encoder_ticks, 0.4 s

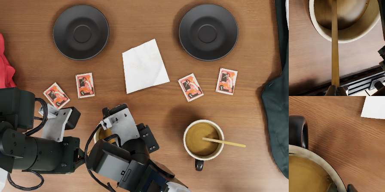R joints 62 110 65 -16 19 31, 251 113 58, 50 24 -83, 44 -90 1, 10. L joints 6 83 57 -79 23 5, 185 203 140, -17 -42 -89, 10 -91 41, 4. Camera 265 32 718, 10 7 -99, 1 -100 -6
2752,3305,2783,1866,2269,2402,10,2115,2989,2701,1153,2306,2108,4

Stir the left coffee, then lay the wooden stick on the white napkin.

2752,3305,2783,1866,2269,2402,0,2113,3070,2760,1073,2294,2153,0
